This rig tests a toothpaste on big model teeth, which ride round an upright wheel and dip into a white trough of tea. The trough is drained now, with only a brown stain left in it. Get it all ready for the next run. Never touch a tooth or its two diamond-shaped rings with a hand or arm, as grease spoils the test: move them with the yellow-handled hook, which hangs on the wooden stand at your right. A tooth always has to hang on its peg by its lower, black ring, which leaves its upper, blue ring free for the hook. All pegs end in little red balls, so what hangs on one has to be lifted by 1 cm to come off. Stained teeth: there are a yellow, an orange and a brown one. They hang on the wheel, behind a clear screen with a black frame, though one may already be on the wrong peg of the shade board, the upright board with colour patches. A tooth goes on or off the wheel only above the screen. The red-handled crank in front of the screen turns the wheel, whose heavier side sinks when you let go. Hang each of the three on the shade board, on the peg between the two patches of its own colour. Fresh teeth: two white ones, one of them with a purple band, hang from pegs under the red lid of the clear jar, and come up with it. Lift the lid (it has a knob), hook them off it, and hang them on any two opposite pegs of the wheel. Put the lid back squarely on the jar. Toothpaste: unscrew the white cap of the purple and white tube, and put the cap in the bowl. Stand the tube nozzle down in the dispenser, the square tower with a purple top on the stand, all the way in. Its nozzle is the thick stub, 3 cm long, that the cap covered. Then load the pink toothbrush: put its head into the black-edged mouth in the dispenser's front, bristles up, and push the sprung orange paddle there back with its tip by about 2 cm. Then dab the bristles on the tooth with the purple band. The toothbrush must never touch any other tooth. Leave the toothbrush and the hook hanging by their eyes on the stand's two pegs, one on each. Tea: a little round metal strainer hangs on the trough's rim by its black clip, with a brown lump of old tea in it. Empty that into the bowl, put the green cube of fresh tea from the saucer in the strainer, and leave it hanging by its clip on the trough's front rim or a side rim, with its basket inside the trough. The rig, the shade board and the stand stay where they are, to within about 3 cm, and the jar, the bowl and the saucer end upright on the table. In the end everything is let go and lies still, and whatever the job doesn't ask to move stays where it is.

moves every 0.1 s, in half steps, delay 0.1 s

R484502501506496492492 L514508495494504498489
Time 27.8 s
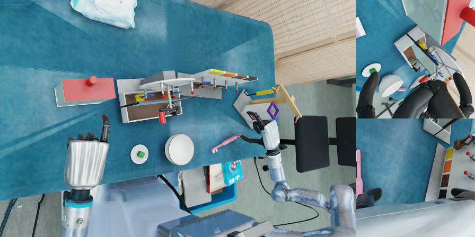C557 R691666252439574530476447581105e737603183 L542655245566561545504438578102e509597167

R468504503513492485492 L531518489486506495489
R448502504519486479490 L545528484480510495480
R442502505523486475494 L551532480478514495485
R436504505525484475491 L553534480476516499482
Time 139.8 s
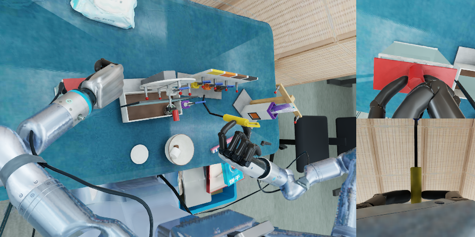C557 R606599253488505599401499488015e705576226 L539655280499600504595500531019e524576208

L500514500
L498514498
L498516498
L500516498
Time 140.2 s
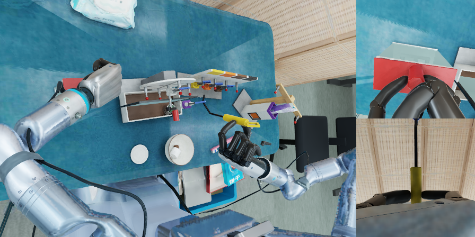C557 R606599253488505599401499488015e705576226 L539658280500600503595499530019e524580208

L500510498
L498504500
L498504498
L498504498
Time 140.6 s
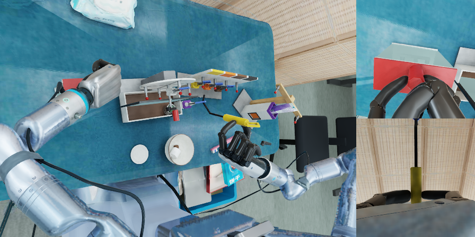C557 R606599253488505599401499488015e705576226 L539659280500600503595499530019e525582208

L498504498
L498504498
L498504500
L498504500
L498504498
L498504498
L498504498
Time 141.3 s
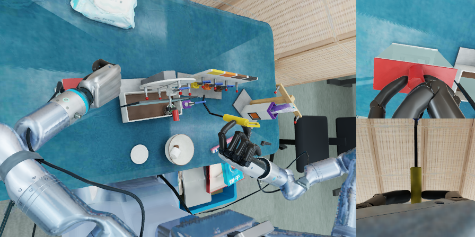C557 R606599253488505599401499488015e705576226 L539659280500600503595499530019e525582208

L498504498
L498504498
L498504498
L498504498
hold
L500500500
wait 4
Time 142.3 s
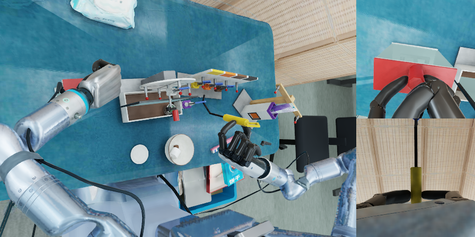C557 R606599253488505599401499488015e705576226 L539659280500600503595499530019e525582208

hold
hold
L500500500500500500527
L500500500500500500527
L500500500500500500517
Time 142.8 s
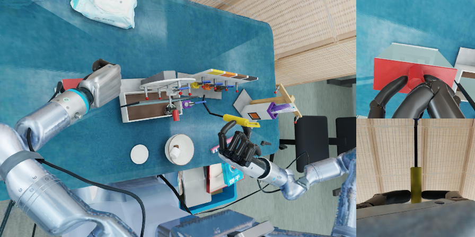C557 R606599253488505599401499488015e705576226 L539659280500600503595499530028e525581208

L502500500500502500505
hold
hold
hold
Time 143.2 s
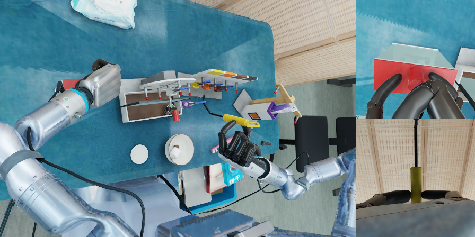C557 R606599253488505599401499488015e705576226 L539659280500600503595499530037e525581208

L500480498
L500462498
L508452494506498498500
L517456485508498496500
